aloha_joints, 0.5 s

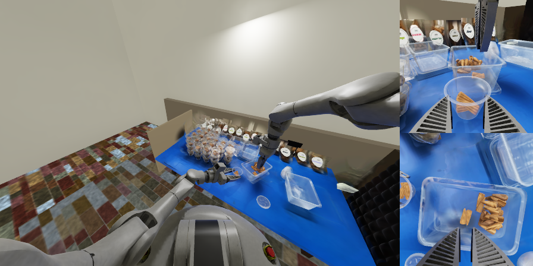R joints 56 -35 -146 -64 89 -51 32, 546 -376 102, 0 0 -100, 56 -83 0, 18. L joints 33 3 33 -60 0 -2 -39, 529 -220 45, 34 -88 -34, -93 -36 0, 53. Base. Camera 34 26 693, 84 0 -54, 0 -100 0
[0.579, 0.057, 0.582, -1.050, 0.008, -0.029, -0.675, 0.44, 0.984, -0.615, -2.549, -1.118, 1.551, -0.889, 0.555, 0.15, 0.000, 0.000, 0.000]

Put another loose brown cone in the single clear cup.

[0.579, 0.057, 0.582, -1.050, 0.008, -0.029, -0.675, 0.43, 0.873, -0.611, -2.505, -1.048, 1.523, -0.836, 0.550, 0.16, 0.000, 0.000, 0.000]
